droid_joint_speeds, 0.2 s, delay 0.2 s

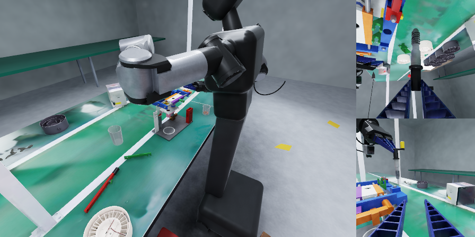R joints 18 -43 20 -107 11 -44 -55, 306 -129 229, 66 72 22, 74 -67 2, 34. L joints -50 81 -30 -124 -80 -51 108, 386 85 345, 31 -64 -71, 93 36 8, 19. Camera -163 769 644, 41 -72 -56, -87 -50 0

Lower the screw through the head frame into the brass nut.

[0.00, 0.00, 0.00, 0.00, 0.00, 0.00, 0.00, 0.68, 0.04, 0.00, 0.03, -0.07, 0.07, 0.03, -0.01, 1.00]
